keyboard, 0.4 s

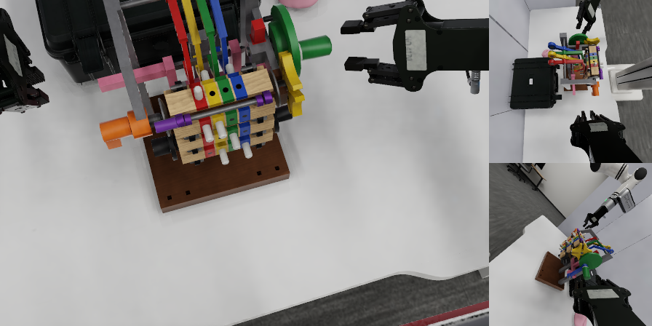R 117 594 340, -91 37 20, -17 -77 62, 35. L -193 538 267, 16 99 7, 28 2 -96, 18. Camera 822, 0 94 34, 100 0 0

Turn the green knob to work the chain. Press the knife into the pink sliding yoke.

R> d5 r1 s1 L> x1
